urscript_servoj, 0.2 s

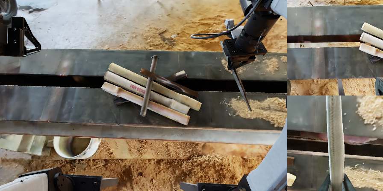R joints -1 120 107 -80 2 -8, 391 -260 108, -5 -3 -100, 14 -99 2, 12. L joints 13 77 98 -83 5 11, 277 297 304, 48 1 -88, 0 -100 -1, 98. Camera 49 3 554, 44 5 -90, 5 -100 -3
servoj([-0.0180, 2.0893, 1.8710, -1.3998, 0.0319, -0.1469]) # right
rq_move(223) # right
servoj([0.2183, 1.3446, 1.7115, -1.4498, 0.0939, 0.2003]) # left
rq_move(0) # left

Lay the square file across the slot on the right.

servoj([-0.1487, 2.1155, 1.8295, -1.2965, 0.0023, -0.1595]) # right
rq_move(255) # right
